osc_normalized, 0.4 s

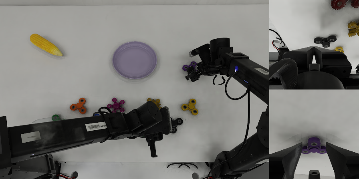R 395 -257 15, 39 20 -90, -45 89 1, 48. L 127 -98 57, 5 -63 -78, 100 9 -1, 0. Camera 4 -6 700, 41 1 -91, 0 -100 -1

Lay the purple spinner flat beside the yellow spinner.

[0.000, 0.000, 0.000, 0.000, 0.000, 0.000, 0.75, 0.000, 0.000, 0.000, 0.000, 0.000, 0.000, 1.00]
